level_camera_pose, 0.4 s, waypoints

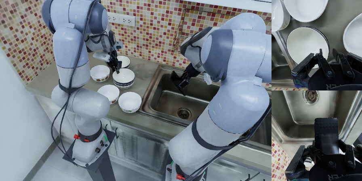R 253 746 764, -39 90 17, -37 1 -93, 74. L -144 812 951, 15 98 -12, -79 19 58, 38. Camera 903, -1 73 69, 100 1 0
R563687441461590517463501407074 L464703488515598488421519558038

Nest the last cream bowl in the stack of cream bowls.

R563686441461591517463501407034 L462693493515598488421519558039
